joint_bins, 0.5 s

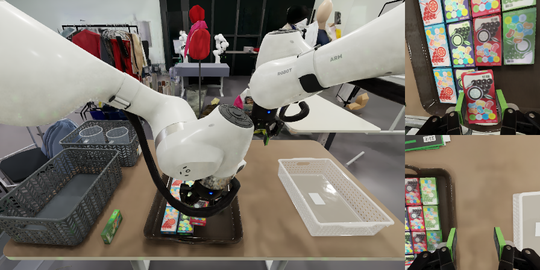R joints 16 -5 9 -122 -5 127 31, 524 -189 189, 17 -1 -98, -4 -100 0, 58. L joints -24 5 -32 -126 23 125 -67, 335 11 71, 17 20 -97, -2 -98 -20, 45. Camera -17 0 532, 86 0 -51, 1 -100 0

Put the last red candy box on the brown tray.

128 128 128 128 128 128 128 174 125 135 127 132 133 129 122 134
